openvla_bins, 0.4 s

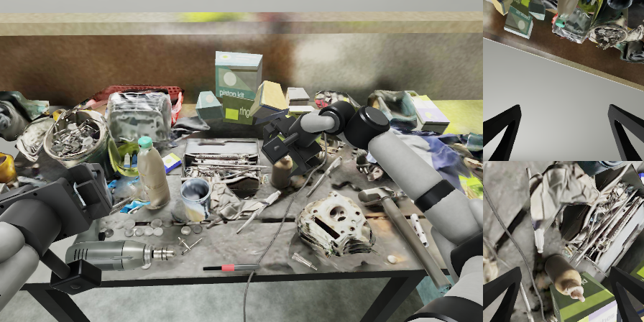R 88 -4 808, -42 54 73, -62 -76 21, 89. L -233 29 460, -7 -41 91, -94 34 8, 89. Camera 743, 1 -70 -72

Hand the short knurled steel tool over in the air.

118 167 143 113 153 97 253 128 128 128 128 128 128 253
